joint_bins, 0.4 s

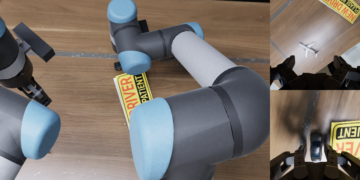R joints -164 -59 100 -131 -90 92, 554 43 29, 0 0 -100, -97 -24 0, 40. L joints -205 -118 116 -90 -90 17, 329 248 307, 2 -2 -100, -66 -75 0, 85. Camera 37 2 1025, 38 1 -92, 1 -100 0

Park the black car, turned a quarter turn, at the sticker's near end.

128 128 127 130 129 128 0 128 128 128 128 128 128 255
